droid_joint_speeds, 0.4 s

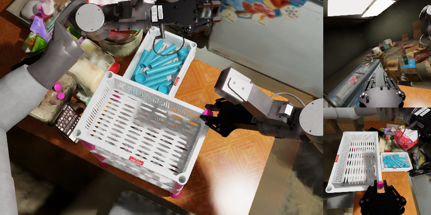R joints 101 43 -91 -98 66 39 46, 413 18 373, 2 71 -71, 100 -2 2, 19. L joints -59 46 49 -81 -51 0 -39, 597 92 467, 47 -88 3, -83 -45 -33, 25. Camera 172 17 1018, 30 14 -94, 43 -90 0

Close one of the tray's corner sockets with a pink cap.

[-0.01, 0.02, 0.01, -0.02, 0.00, 0.00, 0.00, 0.51, 0.00, 0.00, 0.00, 0.00, 0.00, 0.00, 0.00, 0.62]
